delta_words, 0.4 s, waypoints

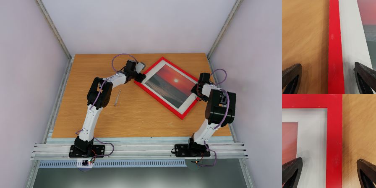R 426 920 551, 31 87 37, 74 2 -68, 75. L 8 920 723, 50 65 57, 75 0 -66, 73. Camera 948, 1 86 51, 100 -1 0

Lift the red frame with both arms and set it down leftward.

R left 6 down 26 near 24 tipnear 6 close 75 L right 2 down 31 near 21 tipnear 5 cw 1 tipleft 3 close 73
